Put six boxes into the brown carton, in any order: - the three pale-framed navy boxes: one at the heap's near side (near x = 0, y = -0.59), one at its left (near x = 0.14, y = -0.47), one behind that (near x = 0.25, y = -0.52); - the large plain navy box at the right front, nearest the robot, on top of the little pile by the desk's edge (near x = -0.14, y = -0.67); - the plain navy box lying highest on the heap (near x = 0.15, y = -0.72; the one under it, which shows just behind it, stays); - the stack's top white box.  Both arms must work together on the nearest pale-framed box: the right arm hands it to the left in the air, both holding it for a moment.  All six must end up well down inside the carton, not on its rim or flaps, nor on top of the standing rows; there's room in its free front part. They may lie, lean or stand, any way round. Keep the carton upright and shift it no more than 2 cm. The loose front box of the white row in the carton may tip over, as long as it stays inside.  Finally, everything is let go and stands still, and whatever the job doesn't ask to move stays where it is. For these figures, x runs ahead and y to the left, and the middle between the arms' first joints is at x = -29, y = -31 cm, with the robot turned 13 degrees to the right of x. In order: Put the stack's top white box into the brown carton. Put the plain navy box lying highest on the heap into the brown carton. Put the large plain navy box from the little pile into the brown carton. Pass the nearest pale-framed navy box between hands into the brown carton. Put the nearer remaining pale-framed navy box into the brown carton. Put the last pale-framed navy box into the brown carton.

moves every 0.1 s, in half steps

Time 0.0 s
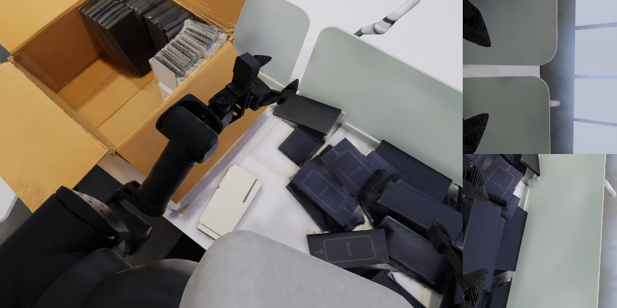C571 R632664267525559577595503468092e555656180 L539656369570522568570499428093e442657260

R503514505504504502500 L493506493501506504460
R507528510508508502500 L484512484501510512460
R509554518514520510500 L464526471501520523463e420480534
R513572520518528519500e464504486 L453534459501530531479e396468546
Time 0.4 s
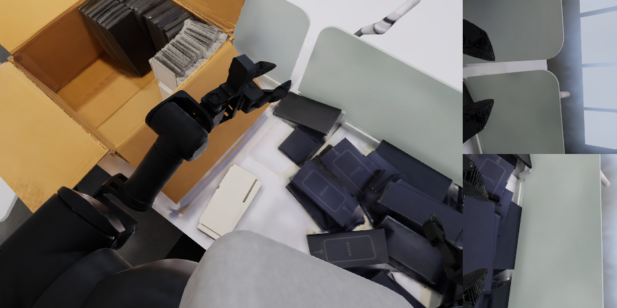C571 R634671271531553579591509459092e549657182 L535660364574530560561506421054e433654264

R509572518515532526500 L444544460502534539493
R508564509509534528500 L450542461502534539500
R502548513510532529500 L455540465503532541500
R502542511508532531500 L458542463502532542500
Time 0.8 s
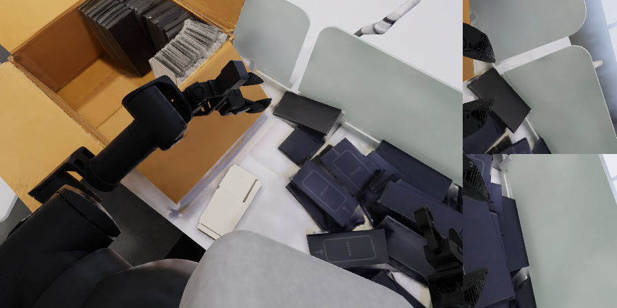C571 R636682274539554575574530440092e547657180 L525669356575552541536520409051e416644275

R504536507505532533500 L464538464504532543500
R501528509503530534500 L466536467506530542500
R503520508503530534500 L473538463504530543500
R500518507503530534500e519498507 L476540461503530544500
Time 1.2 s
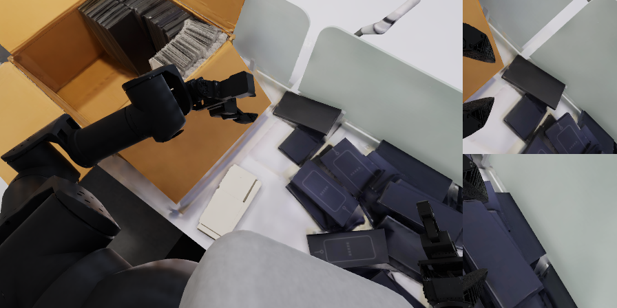C571 R636688275541562567548547426092e550657182 L518677349563572528508529405051e410632288

R501516504503530534500e517498508 L481536457504532543500
R498518504501528533500 L481536453504532543500
R497512507499528534500 L482538447503530544500
R497508509500528536500 L484538443500530543500
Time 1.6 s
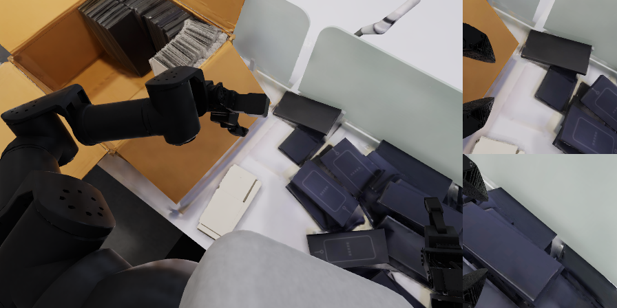C571 R636691275538572557518555419092e552656186 L514685339543589517479529407051e414622300

R497506509499528534500e522496519 L489538433499532542500
R494506509496528534500e521494520 L488540428497530543500
R496508508493526533500 L488546414493530543500
R497506509493526533500 L489550408492530542500
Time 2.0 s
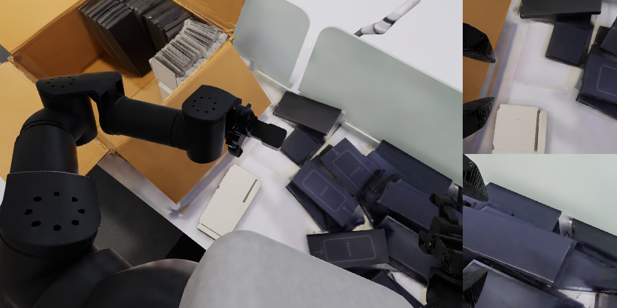C571 R636693275530583547485552416092e556655191 L511694324516598507453514413051e426618309

R497504514493528533500e527490533 L490566403483526540500
R497506514491526530500 L493576399477522537500
R501520516491518523500 L495582431481510525500
R503530522495514518500 L500584457486500514500
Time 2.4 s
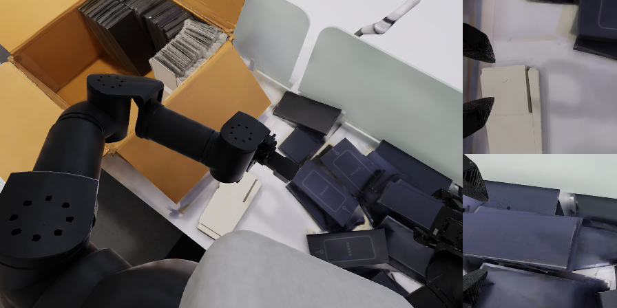C571 R636697277520591537461542418092e560653198 L510709307496600493442492419051e441621312

R502530518497508509500e527494494 L497564481491496508500
R500522514e528498477 L497542492
R501514504 L498518501
R496508501 L498506497
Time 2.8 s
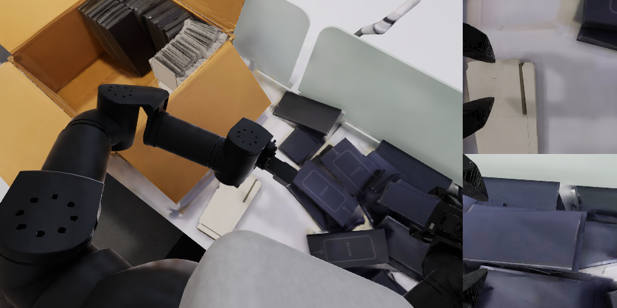C571 R636701279518592536458540419092e564652197 L510716305493599490443488419051e443625309

R498502501 L501502497
hold
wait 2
L497506499
L497510499
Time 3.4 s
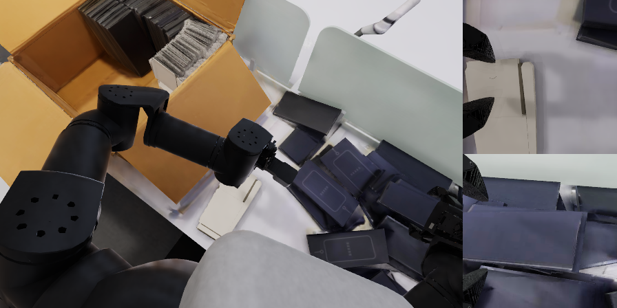C571 R636701279518592536458540419092e564652197 L510717305493599490443488419051e443625309

L497510499
L499508498
L499506498
L499504498
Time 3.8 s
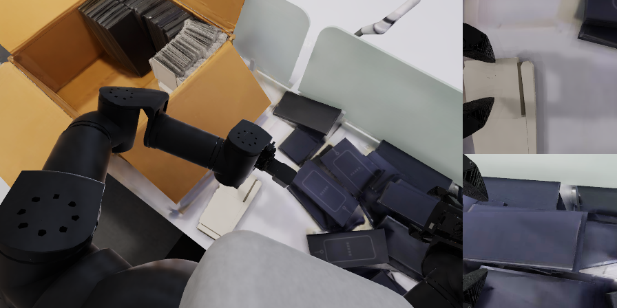C571 R636701279518592536458540419092e564652197 L510718305493599490443488419051e443626309

L500504500
L500504500
L500504500
L501504497
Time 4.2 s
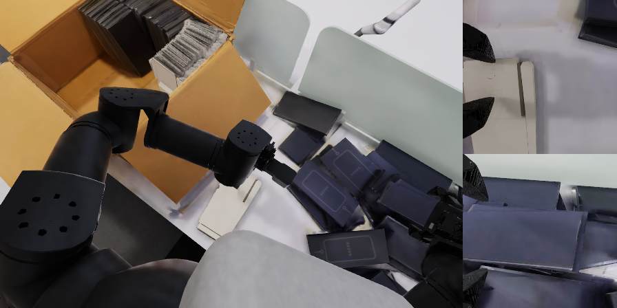C571 R636701279518592536458540419092e564652197 L510719305493599490443488419051e443626308

L501504497
L500506500
L498506501
L500500500
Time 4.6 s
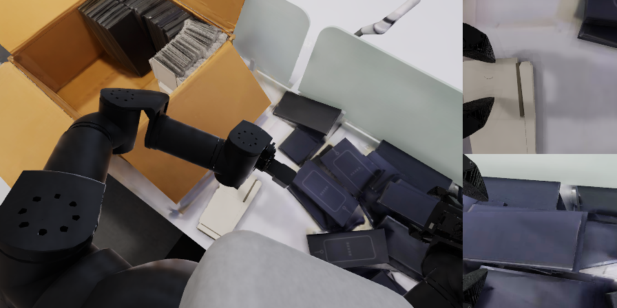C571 R636701279518592536458540419092e564652197 L510719305493599490443488419051e443626308

L500500500
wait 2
L501498504
L501494509
L507496517
L510500522
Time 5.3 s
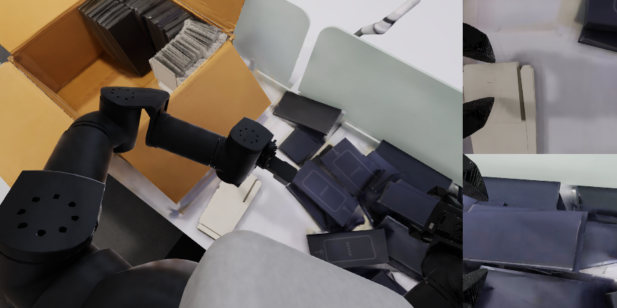C571 R636701279518592536458540419092e564652197 L511719307493599490443488419051e444626309

L507504514
L503506505
L498504494
L492502488
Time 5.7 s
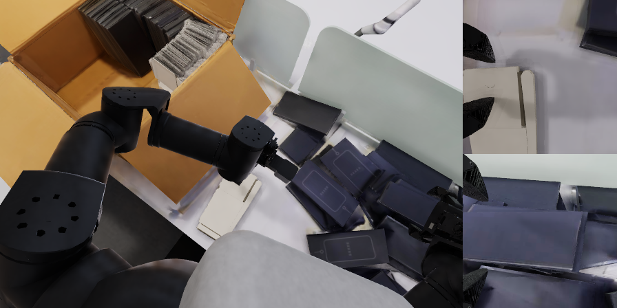C571 R636701279518592536458540419092e564652197 L511720308493599490443488419051e444626308

L489500481
L488498479
L487500473
L484500472
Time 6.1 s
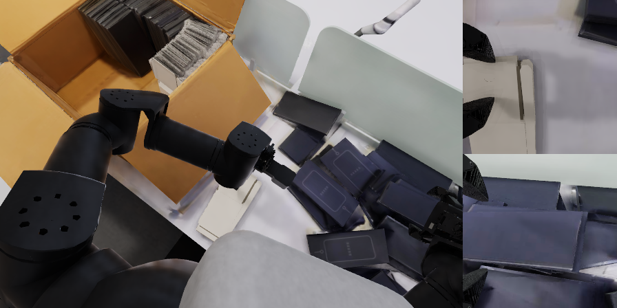C571 R636701279518592536458540419092e564652197 L509720304493599490443488418051e442627308

L482500469
L482500469
L488494479
L496488491
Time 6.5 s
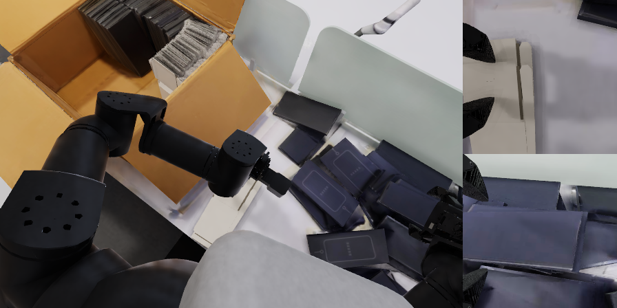C571 R636701279518592536458540419092e564652197 L506719299493599490443488419051e440627307

L497464499507506496500
L494444502511512491500
L483446497519524482500
L473458496528530477500
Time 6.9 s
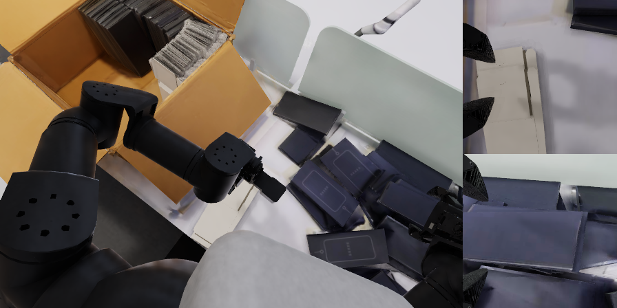C571 R636701279518592536458540419092e564652197 L505710300503600503434504425051e433622309

L457470478529530476500e410482483
L449478471531528474500e402486472
L434490452530522473500
L427496445529518471500
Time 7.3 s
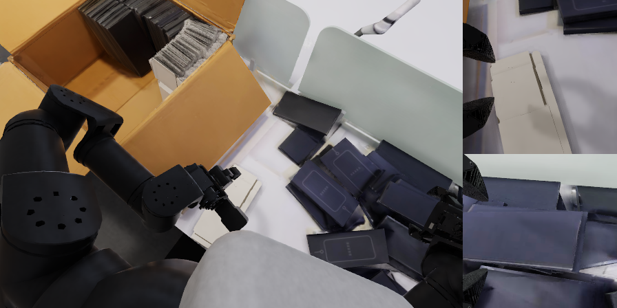C571 R636701279518592536458540419092e564652197 L497704297528592527427539444051e414619303

L416504429528514469500
L412508419527512468500
L407514394522510468500
L409516385524508467500
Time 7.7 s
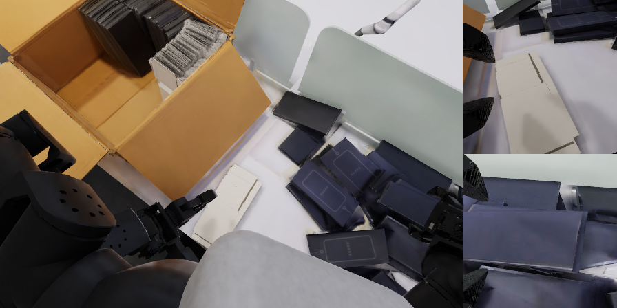C571 R636701279518592536458540419092e564652197 L484703283554572543438569462051e397617289

L418522370522504468500e453532404
L429524358520500465500e461548384
L454544374510492472500
L478554406504484478500
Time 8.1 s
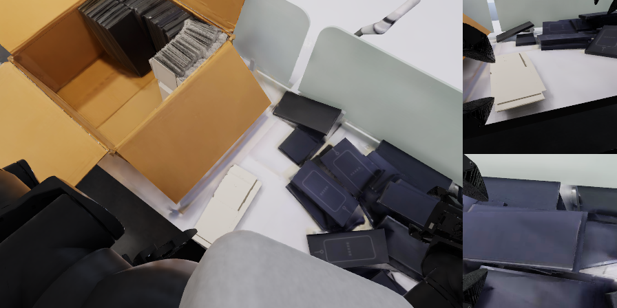C571 R636701279518592536458540419092e564652197 L474708259568552552457585470051e391626271

L496546455502488489500
L498538487
L499518503
L500504500
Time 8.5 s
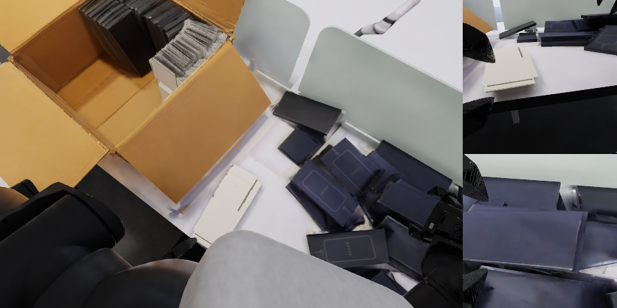C571 R636701279518592536458540419092e564652197 L474714256567550555461587469051e392631263

hold
hold
L501514502500500500481
L502528503500500500481
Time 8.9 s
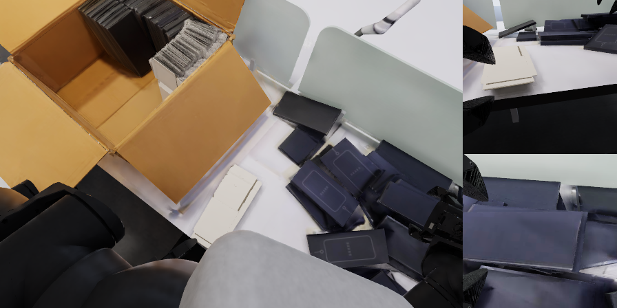C571 R636701279518592536458540419092e564652197 L474716255567550554461587469042e393631263

L511528512500500500486
L519518518500500500495
L523508521
L523502521
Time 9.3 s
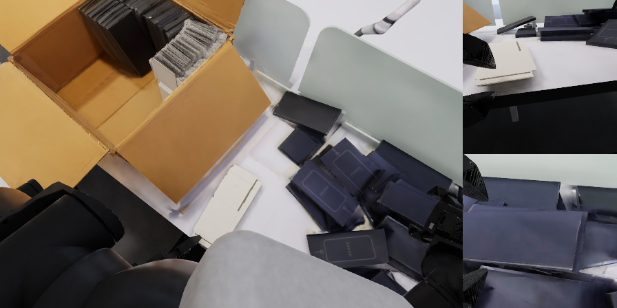C571 R636701279518592536458540419092e564652197 L477720258567551554460586468033e395633263

L521498517
L522496514
L513496508
L508496504
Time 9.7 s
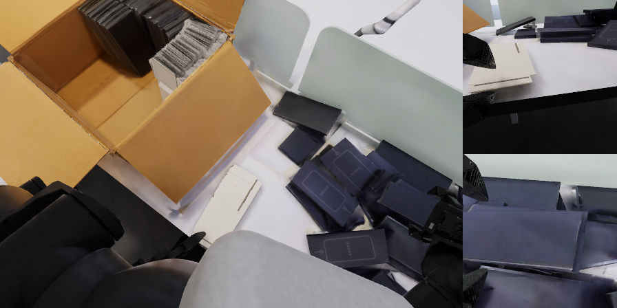C571 R636701279518592536458540419092e564652197 L480720261567550554461586469033e396634264

hold
hold
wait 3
L495500496502500496467
L491502494506500494467
